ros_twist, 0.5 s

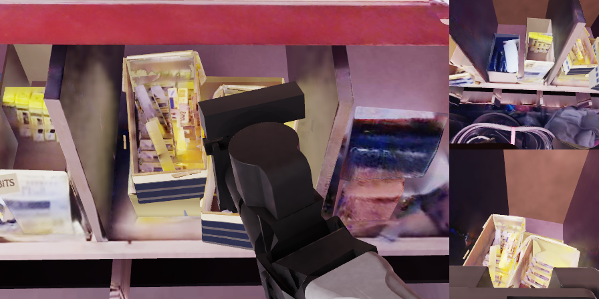R 540 -42 197, 91 18 -39, 20 -98 1, 19. L 333 247 313, 73 0 -69, 0 -100 0, 73. Camera 153 0 829, 53 -4 -84, -7 -100 1

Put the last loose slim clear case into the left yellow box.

right_twist: {linear: {x: 0.013, y: -0.021, z: -0.085}, angular: {x: 0.06, y: 0.48, z: -0.11}}
right_gripper: {position: 0.021}
left_twist: {linear: {x: 0.000, y: 0.000, z: 0.000}, angular: {x: 0.00, y: 0.00, z: 0.00}}
left_gripper: {position: 0.074}
